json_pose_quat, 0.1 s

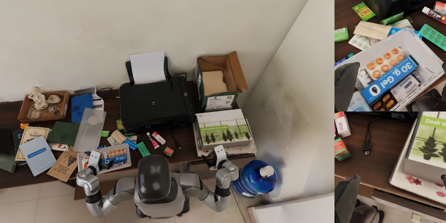R 168 -271 171, 73 33 -60, 37 -93 -6, 81. L 179 268 164, 73 -37 -58, -44 -90 1, 81. Camera -158 -34 1131, 52 -3 -85, -6 -100 0
{"right": {"position": [0.168, -0.271, 0.171], "rotation": [0.112, -0.880, -0.156, -0.435], "gripper": 0.081}, "left": {"position": [0.179, 0.268, 0.164], "rotation": [0.110, 0.867, -0.199, 0.444], "gripper": 0.081}}

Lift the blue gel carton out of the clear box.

{"left": {"position": [0.197, 0.256, 0.158], "rotation": [0.134, 0.850, -0.290, 0.418]}}
